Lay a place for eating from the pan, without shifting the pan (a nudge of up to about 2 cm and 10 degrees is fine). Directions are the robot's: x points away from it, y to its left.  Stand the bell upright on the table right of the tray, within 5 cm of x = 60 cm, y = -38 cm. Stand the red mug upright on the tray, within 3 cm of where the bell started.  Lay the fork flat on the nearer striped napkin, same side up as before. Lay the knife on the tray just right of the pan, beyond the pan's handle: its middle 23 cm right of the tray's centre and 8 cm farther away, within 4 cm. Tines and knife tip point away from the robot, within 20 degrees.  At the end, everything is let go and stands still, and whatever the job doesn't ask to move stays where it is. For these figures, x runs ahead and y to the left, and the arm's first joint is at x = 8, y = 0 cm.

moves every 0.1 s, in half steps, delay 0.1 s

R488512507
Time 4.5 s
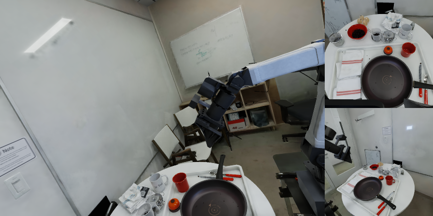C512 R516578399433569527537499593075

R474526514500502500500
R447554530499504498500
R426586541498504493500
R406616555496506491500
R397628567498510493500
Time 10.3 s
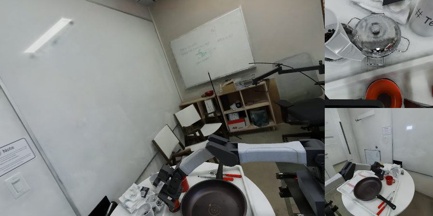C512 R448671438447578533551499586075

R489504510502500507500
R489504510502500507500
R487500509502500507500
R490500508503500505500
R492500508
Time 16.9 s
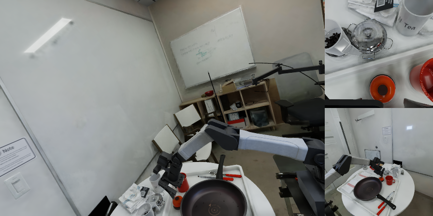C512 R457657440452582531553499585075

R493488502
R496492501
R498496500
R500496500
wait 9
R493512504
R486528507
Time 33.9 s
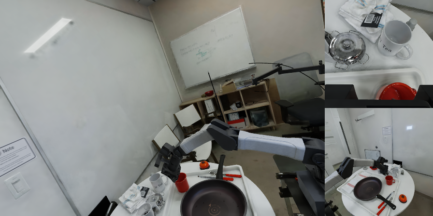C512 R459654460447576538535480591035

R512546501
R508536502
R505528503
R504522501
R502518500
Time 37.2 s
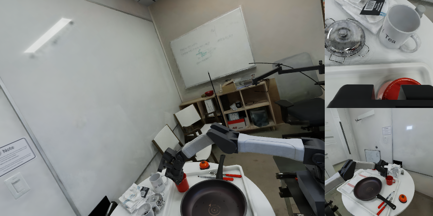C512 R460660460447577537535480592007

R500464494
R492450473499496498494
R484436457499492498494
R471430429499488498494
R454424406500484500494
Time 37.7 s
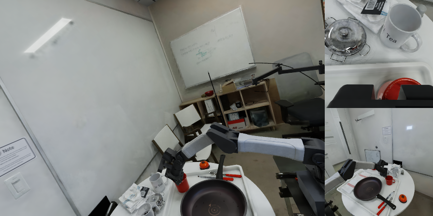C512 R460660457449579535533480592007

R438426385501480504494
R430428377502478507494
R439444392504482509494
R448460413503488513494
R463472451503494513494
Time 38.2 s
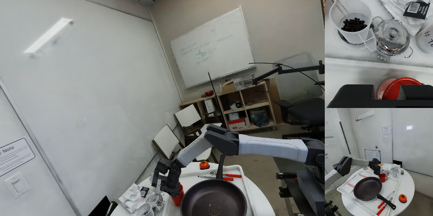C512 R452660433447581527518480596007

R471486476501500513494
R480490491499502510494
R484496496499502510494
R490494499498502508494
R492494500499502506494
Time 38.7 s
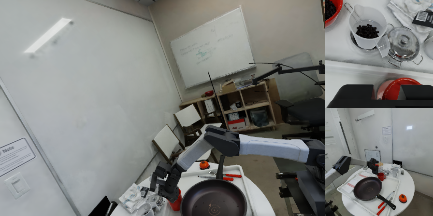C512 R449660431443578528517479596007

R497496497
R495496495
R497496497
R497494497
R497496497
R497496495
R499496496
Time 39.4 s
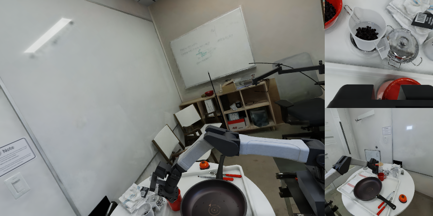C512 R449660431443577528518479596007

R499496498
R500496498
R501492496
R501490496
R501490496
R500490498
R500490498
R501490496
R501490496
R500490498
R501490496
R500490498
R500490498
R500490498
R500490498
R500492498
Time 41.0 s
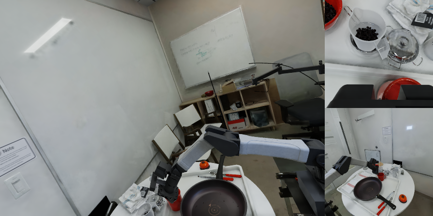C512 R449660430443578527519480596007

R498490501
R497492503
R497492503
R495492503
R495492505
R495492505
R495492505
R495492505
R495492505
R495492505
R495494505
R495494505
R495494503
R495494503501500502525
R495494503501500502525
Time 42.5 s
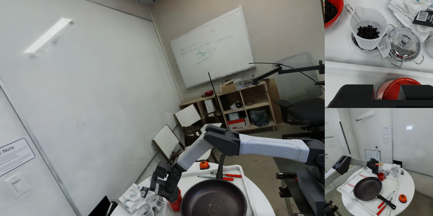C512 R449660430444578526518481596009

R495494503501500502522
R495494503
R495494503
R495494503
R496494501
R496476501
R496458501
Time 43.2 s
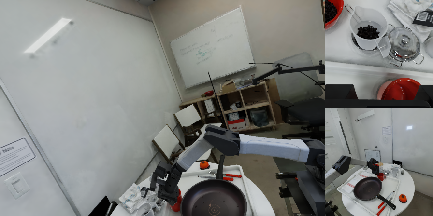C512 R449660430443578526518481596032

R500430502
R504410501
R534416504498504500500
R562432507496506499500
R610470515492512498500
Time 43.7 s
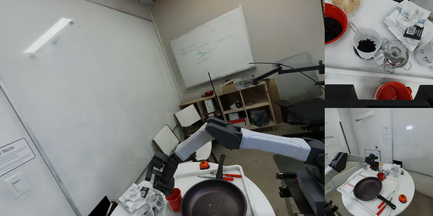C512 R450641430440575528519480596032

R638504533492518500500
R658532546489522503500
R657540550490522508500
R646536549493522513500
R635526544496520517500
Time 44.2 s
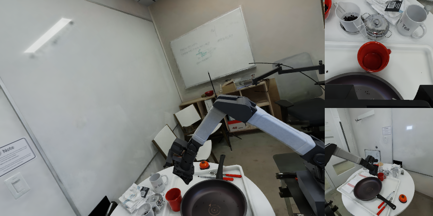C512 R485643437447579531532485593032

R629518545497518520500
R629516545497518520500
R635520546498516518500
R637526545498514516500
R637536545499512514500
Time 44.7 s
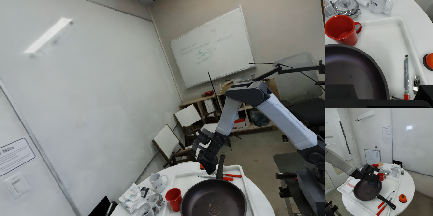C512 R516646447446575537549492587032

R633546546499512514500
R610558548499508512500
R587566549499506512500
R552582540498500510500
R531600522495498505500
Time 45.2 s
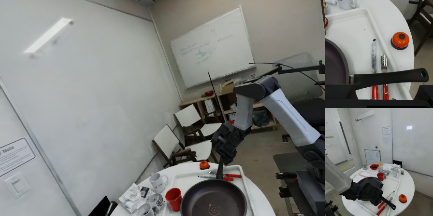C512 R540653461446570546561496579032

R511592507493494502500
R498574501497494503500
R496552501
R497544497
R500538494
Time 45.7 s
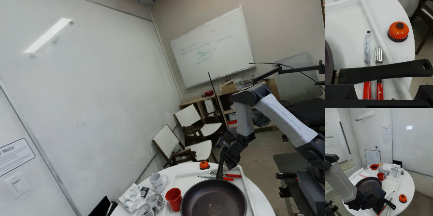C512 R540662462443570544560498580032

R502536490
R505536487494498499500
R506538485493498496500
R506540483493498496500
R509536482493498496500
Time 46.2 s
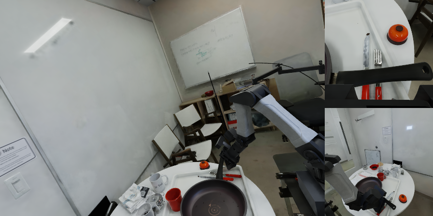C512 R540664463443569544560498580032

R505522487494498499500
R501508494
hold
hold
hold
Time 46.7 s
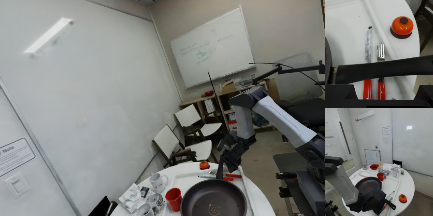C512 R541667461443571542559499581032

R510510492487500484500
R518518484477500467500
R524528479471500460500
R530536470470502457500
R529546460473502466500
R530554456477502476500
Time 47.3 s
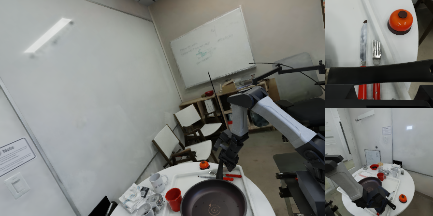C512 R541669463454581535558498581032

R526546463484502482500
R518532476491502487500
R509514490496500491500
R505504497500500494500
R503504497
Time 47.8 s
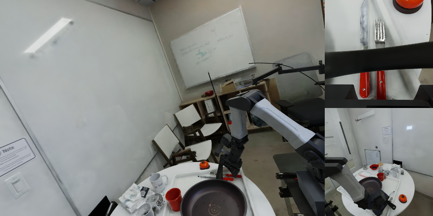C512 R544675459458586530558500581032

R503504497
R503504497
R503504497
R503504497
R501502496
hold
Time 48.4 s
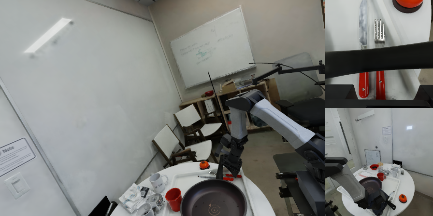C512 R545675459460586530559499581032

hold
hold
hold
hold
hold
R500498502500500500469
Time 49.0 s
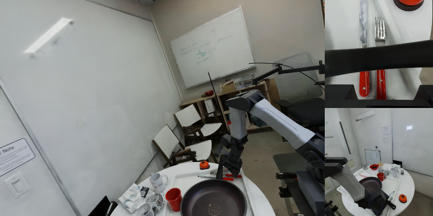C512 R545675458461587530559499581032

R500498502500500500469
R500500502500500500484
R500500502500500502487
R500500502500500502487
R500500502500500502487
R498482501
R495464503
R501446496499502498490
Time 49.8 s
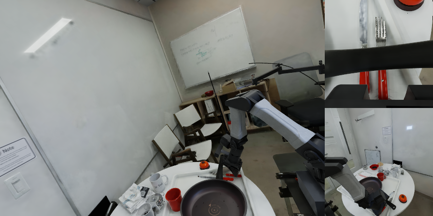C512 R545675458461587529558499581015

R509426490497502495490
R528426472495508486490
R552438449493512480490
R577456414486520474490
R593466391481526470490
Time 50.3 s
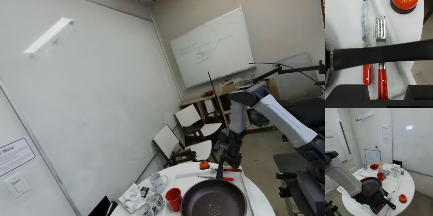C512 R550665453468591527561498579014

R588464380484526475490
R575458383492522483490
R533442378503508497490
R494430375509498506490
R449432374513486514490
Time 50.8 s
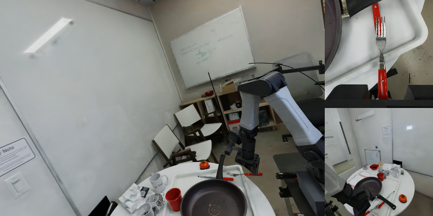C512 R563658426480596522565496576014

R422440375514482520490
R410466368510480519490
R407486363506484518490
R404498365504486516490
R401502370506490518490
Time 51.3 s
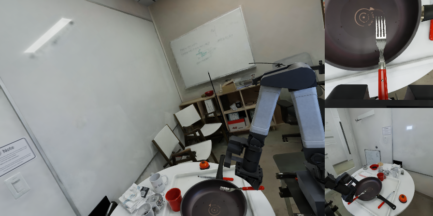C512 R545651396467593519543497590014

R395502375505496520490
R395506377503498519490
R386506379503500519490
R376504380503498521490
R381516390501500521490
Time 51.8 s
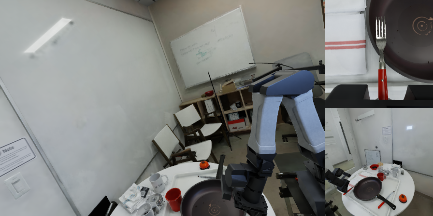C512 R525654367460590514527497596014

R395528399499500518490
R422542427499504512490
R440550444499504510490
R458544469498506510490
R471538482498506510490
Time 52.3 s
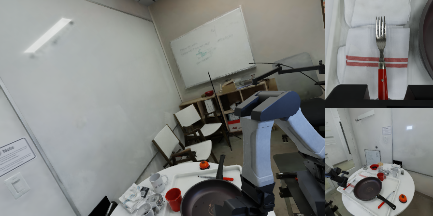C512 R511665351456589512522497598014

R479524495498506510490
R478514497499506510490
R476506496499506512490
R476502496499506512490
R481500495498504510490
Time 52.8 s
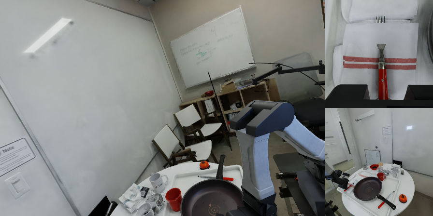C512 R510670350455588513523498597014

R484500496498504508490
R486498497498504508490
R488496497499504506490
R490496498499504506490
R490496498499504506490
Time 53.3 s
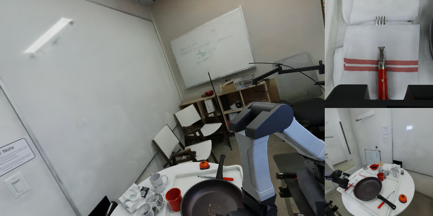C512 R510670350454588513524498597014

R492496498499504506490
R492496498
R496498501
hold
hold
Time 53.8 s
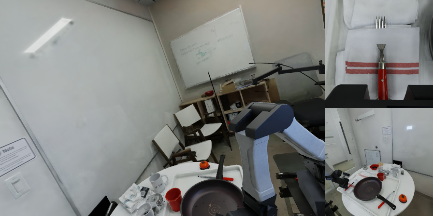C512 R508670350452587513525500597014

R503500503
R506500501
R506500501
R506502501
R504500501
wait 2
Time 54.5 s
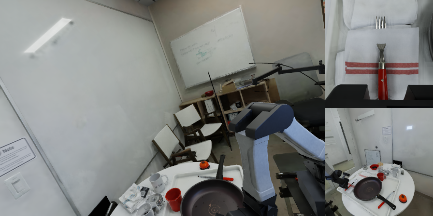C512 R508670350452587513525500597014

hold
R502500500500500498518
R502500500500500498518
R502500500500500498517
hold
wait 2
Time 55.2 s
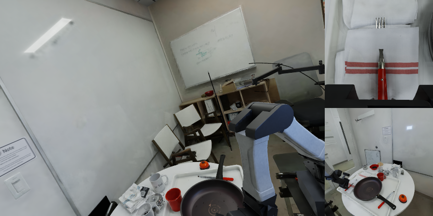C512 R509670350453587513525499597031

hold
R496480499
R496462499
R499430512
R498404524499502506500
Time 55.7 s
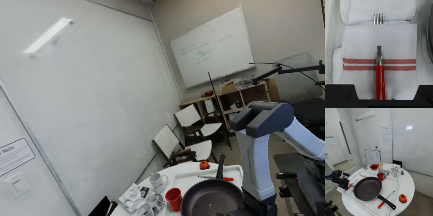C512 R510667350455588514525498597031

R515402564500506508500
R536416604503508505500
R558440636504510499500
R566454647504508499500
R560468647504504501500
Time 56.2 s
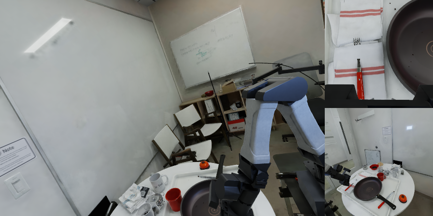C512 R515649371451585521537499593031

R552480645503500505500
R542492645502496507500
R536496643504494509500
R527496645505492514500
R521496646506492516500
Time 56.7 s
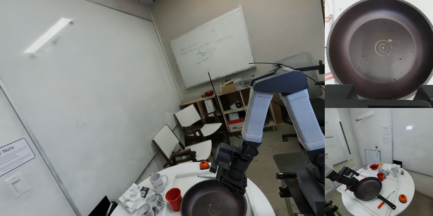C512 R527648405454584528550498587031

R521504647507492514500
R515506652507492514500
R508510655509492515500
R508516657511494515500
R501536634511494513500
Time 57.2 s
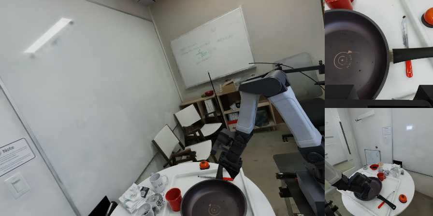C512 R536651436453582533557499582031

R497552617509494513500
R489562584508492510500
R482562564508492510500
R480548540510492511500
R480538530510492511500
